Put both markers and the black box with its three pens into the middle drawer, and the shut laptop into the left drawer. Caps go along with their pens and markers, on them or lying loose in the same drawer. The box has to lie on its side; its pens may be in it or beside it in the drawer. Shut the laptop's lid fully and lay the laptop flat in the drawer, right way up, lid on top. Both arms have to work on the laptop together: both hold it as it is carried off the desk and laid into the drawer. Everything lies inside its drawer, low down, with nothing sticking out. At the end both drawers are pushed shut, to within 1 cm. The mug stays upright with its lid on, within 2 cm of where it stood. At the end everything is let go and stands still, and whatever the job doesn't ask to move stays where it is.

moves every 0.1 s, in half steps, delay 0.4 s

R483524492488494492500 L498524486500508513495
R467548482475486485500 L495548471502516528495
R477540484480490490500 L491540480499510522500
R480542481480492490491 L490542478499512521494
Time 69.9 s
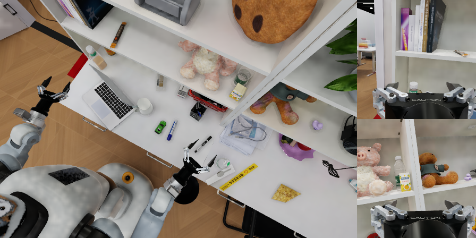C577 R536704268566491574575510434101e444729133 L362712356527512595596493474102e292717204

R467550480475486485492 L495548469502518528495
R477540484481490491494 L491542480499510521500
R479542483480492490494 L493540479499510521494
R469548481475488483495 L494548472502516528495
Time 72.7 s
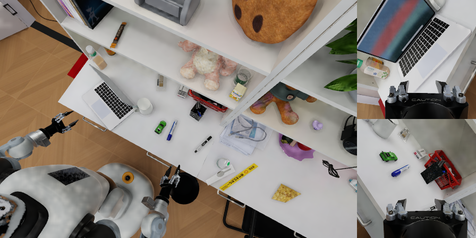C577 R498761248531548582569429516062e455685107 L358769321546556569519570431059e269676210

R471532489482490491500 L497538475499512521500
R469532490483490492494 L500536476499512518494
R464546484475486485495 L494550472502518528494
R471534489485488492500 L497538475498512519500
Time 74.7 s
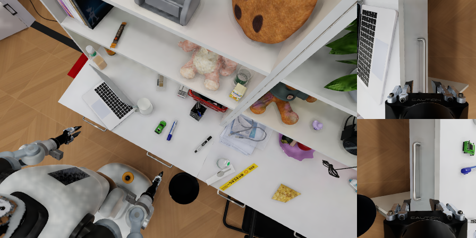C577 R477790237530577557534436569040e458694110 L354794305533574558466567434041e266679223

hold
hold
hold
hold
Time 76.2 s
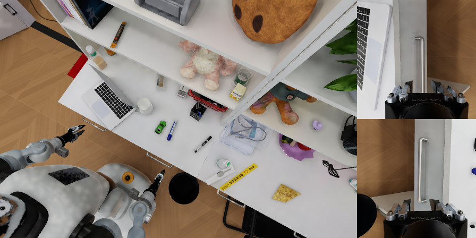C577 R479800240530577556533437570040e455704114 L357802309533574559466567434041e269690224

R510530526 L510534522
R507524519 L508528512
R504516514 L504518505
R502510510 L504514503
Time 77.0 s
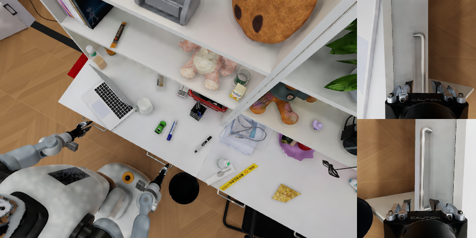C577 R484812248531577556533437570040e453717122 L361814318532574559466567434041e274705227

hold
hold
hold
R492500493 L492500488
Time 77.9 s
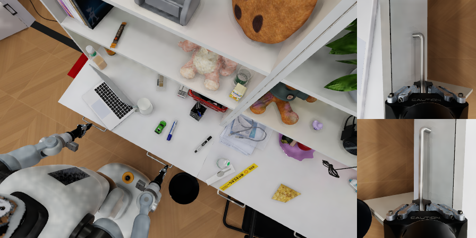C577 R484812248531577557533436569010e452717122 L361815316533574558467567434010e275705226

R470502450 L468500445
R463502440 L462500432
R474502459 L474500455
R475502461 L474500455
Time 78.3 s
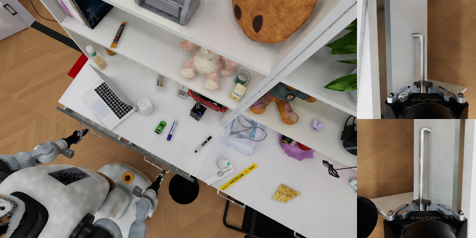C577 R480812240531576557533435569010e449710117 L356815307533574558466567434010e273698220

R471502452 L468500446
R463502440 L462500432
R474502459 L475500456
R475502461 L475500456
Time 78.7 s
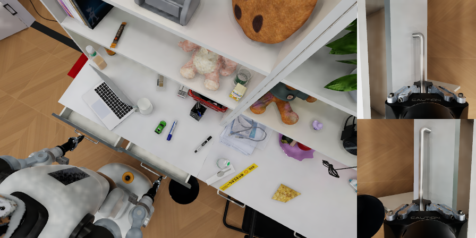C577 R475812231531576557533435569010e447703113 L350815296533574558466567434010e271691215

R471502452 L468500446
R464502442 L461500430
R475502461 L473500455
R475502461 L473500455
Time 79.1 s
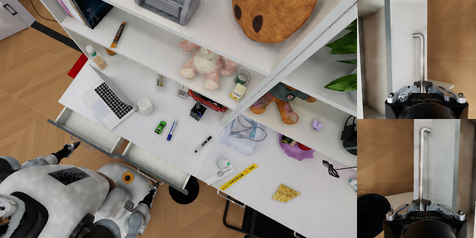C577 R470812223531576557533435569010e444696109 L345815286533574558466567434010e271684210

R471502452 L468500445
R469502448 L465502439
R471502452 L468502445
R471502452 L468500445
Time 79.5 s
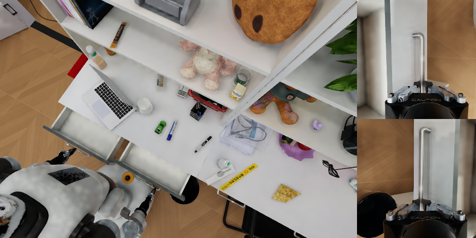C577 R466812214531576557533435569010e442690107 L339815276533574558466567434010e271678206

R475504461 L471502452
R481504474 L480502467
R490502487498500501525 L491502486500500500525
R492502493498500501525 L494502492500500500525e496498506
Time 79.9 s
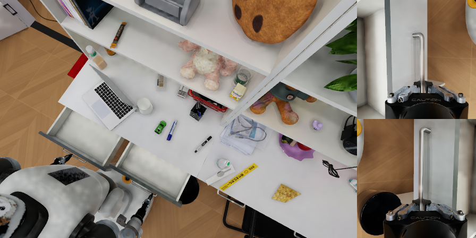C577 R461812205531576557533435569010e440684105 L334815266533574559467567434010e272674203

R495502498498500501519 L495502494500500500520e496498506
R497500499500500500505 L499500494498500501505
L500502496
L503500496
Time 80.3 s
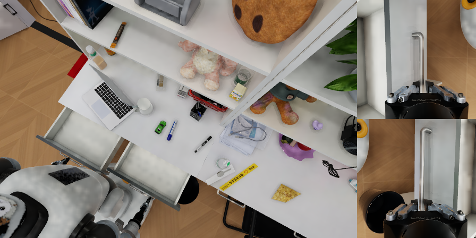C577 R459812201531577556533436569022e439681105 L331815261533574559467567434022e272671202

hold
R491482486 L492482484
R486464474 L486464471
R482444466 L479446464
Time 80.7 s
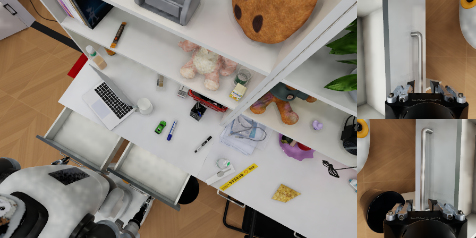C577 R458812201531577556533436569033e439680104 L330815261532574559466567434034e272671203

R484432466 L480434467
R511418477 L483420492
R541408490 L488410521
R537438505 L497440526
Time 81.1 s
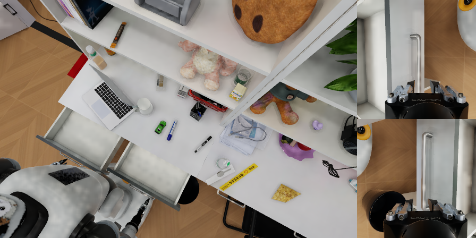C577 R456808197530577556534436569033e439674104 L328810257532574558466567434034e272665203

R514476507e521480501 L503478512
R502498504e512498501
hold
hold
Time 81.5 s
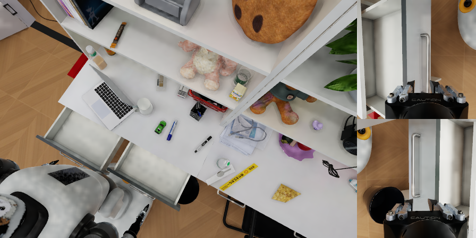C577 R458793193531577556534436569033e442659103 L325795256532575558466566433034e271649206

R502498504
hold
hold
hold
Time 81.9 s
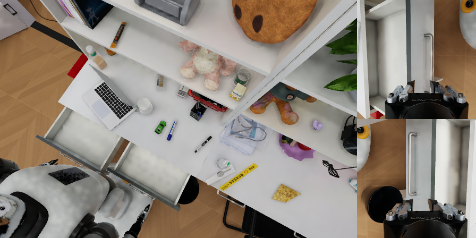C577 R459792193530577556533436570033e445656103 L325794256532574558466567434034e271647207

hold
R522490519500498500500 L508490527
R542482538 L516480554
R553476552499496498500 L525472572
R532484536 L517482545
R532486540497492495500 L521486545500502500500e506502484
R535490546490488493500 L525490554496500502500e508508479
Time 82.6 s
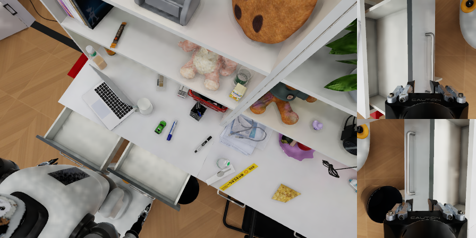C577 R462791195530577556533437570033e446657103 L326793259532575558466566433034e271647208

R546482565491484491500 L535480576501500502500
R528484546497490495500e509522500 L526484552
R530486546497488493500e507528501 L527486549500502500500e506522480
R535492548489486492500 L528490555e505534473
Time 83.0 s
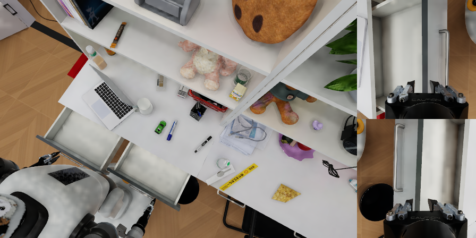C577 R469789202529579554530439573033e452659104 L329791269532576556465565432034e271646209

R545482569490482489500 L538480577500500500500
R528486546497488493500 L525488550
R524486546497486493500 L528486551e502540486
R524492546489482492500e543540517 L528490555496500502500e500556487
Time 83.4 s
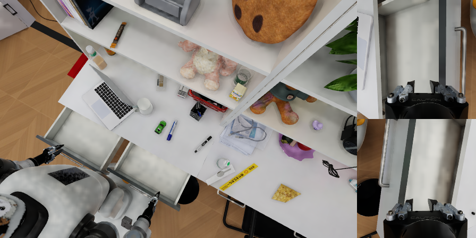C577 R475787211527581552520442579033e458664104 L334789279531578555464563431034e271650208

R532484564490478489500e557548527 L537480575
R520488544497488493500 L527484554
R517488541497486493500 L524484546499502503500
R513494542492482493500 L527480554493502503500e490550531
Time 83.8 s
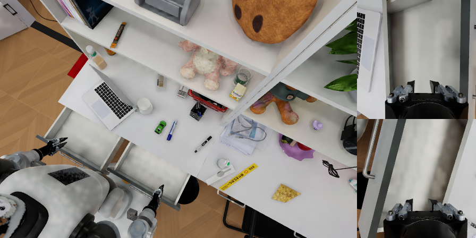C577 R480786220526583549509447584033e468671107 L340787289530580552463561429034e270657207

R518488558492478493500 L543466573498502501500e488560545
R511492537496486495500 L527476549
R509492533497486493500 L527474543498502501500
R505496535492482493500 L526470547490502502500
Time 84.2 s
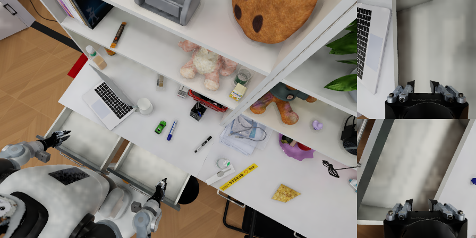C577 R484784229525584548496451587033e477678112 L344785299529582550462558427034e268665211

R511492548492478493500 L538454568495504503500
R510496531496486495500 L524468546
R509496529495486494500 L522464538498504501491
R504498533492482493500 L524458537489502501491
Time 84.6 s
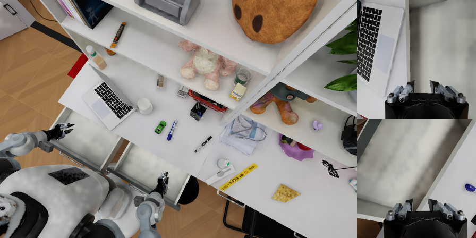C577 R486782237523585547484456588033e487682119 L350781307529584546461554425034e266673220

R509492547494478492500 L531442558492504502493
R505498529496486495500 L518462543
R506496528496486495500 L516462539496502502494
R503498534493482494500 L521456536488502503494
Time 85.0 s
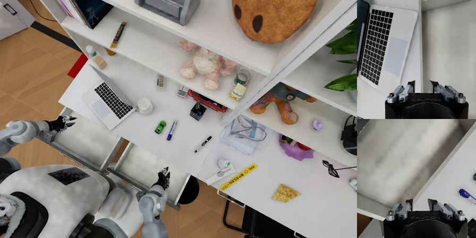C577 R487781244521586546471461587033e496685126 L356774315529587540459549423029e264678233

R507494543494480492500 L528440555491502504500
R505496529496486495500 L516460539
R505496529496486495500 L515462537496502502494
R503496536492482493500 L521454536488502503494
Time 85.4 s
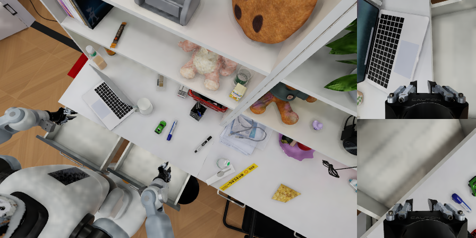C577 R488780250519587545459465584033e501689133 L361766321528590533456542421022e264680247

R503494545494480492500 L526440556490502502500
R504496531497488495500 L514462540
R505496529496488495500 L511464539495500503495
R503496534493482494500 L521454536488502503495
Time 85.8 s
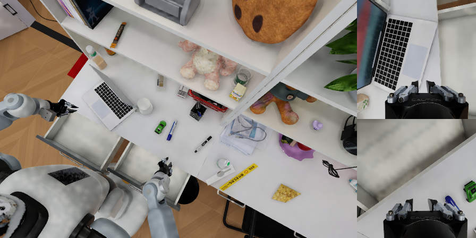C577 R488779257517589543447471580033e503695138 L365757326527593525454536419017e266677263

R504494547495478494500 L526438556491502504500
R503498530496486495500 L513462538
R505498529496488495500 L517466541496500502500
R501496535493482494500 L528462540492502502500
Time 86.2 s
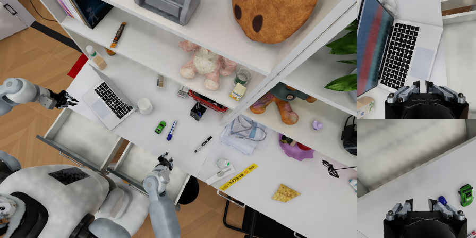C577 R488778263516590541437477574033e504703145 L370749332526595518451529417011e270670277

R503494545494480492500 L533448557493502503500
R503496530497488495500e522498538 L518466538
R502498528496486495500e528488540 L522476543502498504492
R506498532492480493500 L537480547500500504492
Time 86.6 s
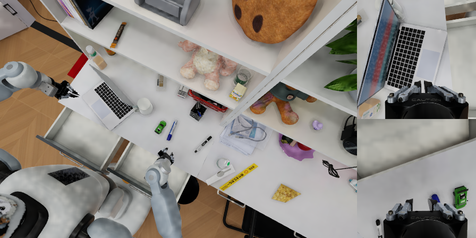C577 R489777269514591540427482566033e505709152 L374741339525596511449523417008e276660288

R506494546492478493500 L548474559503500505500e567430553
R503496530496488497500e525486544 L526484541e542450529
R503496530496488495500e531474543 L524494542507498506500
R508498532492482493500 L538502548507498506500
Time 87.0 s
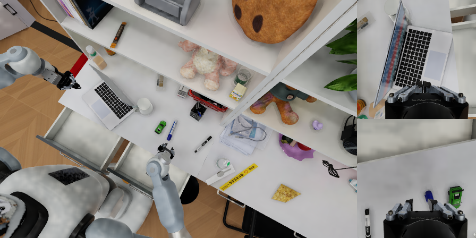C577 R489776276513592538419488558033e509710161 L380734346522597508448519417002e285650298

R504496542492480493500 L548500551510500507500
R505498529496488495500 L528500537506498504500
R502498523496490497500e525470535 L525500530506498504500
R503498521496488495500e529460535 L524502533506498504500e538476515
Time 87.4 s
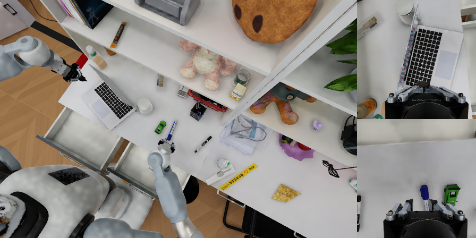C577 R489775282512593536412493548033e513709171 L388732355519598511447519417000e295641305

R509496520497490493500 L526500528506500504500e540474515
R502500514496492497500 L514502526505498502500
R500502513497494499500e515476524 L513500523505498502500
R503500512496494497500e519466522 L510502517
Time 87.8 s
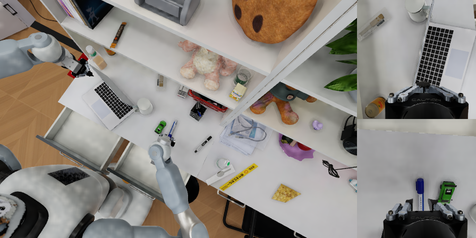C577 R489774288511593534408497539033e515708179 L395732362516598515447521418000e304636311

R508500507498494496500 L511500515
R503500507498496496500 L509500515504498500500
R503502505496496497500e513474518 L509500515e519484502
R500500509e516464521 L509500515e521480503
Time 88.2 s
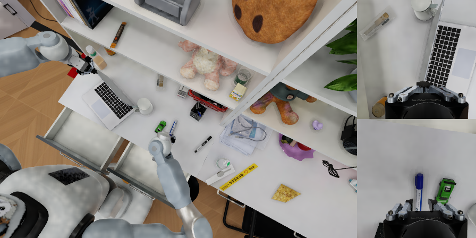C577 R489774291511594533406499534033e518704184 L399733365514597518446523419000e310633313

R509500505 L502498514
R504502500 L498496510
Re504490503 L498496505
Re504490503 L498498505
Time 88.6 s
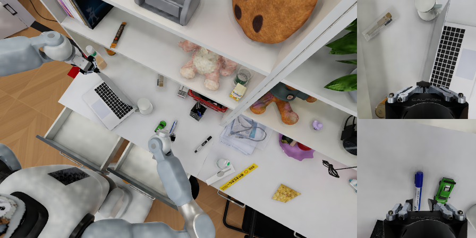C577 R489773293511594532405501530033e520700187 L401733367514597519446524419000e313632314

L498498505
L498498505
L500498504
hold
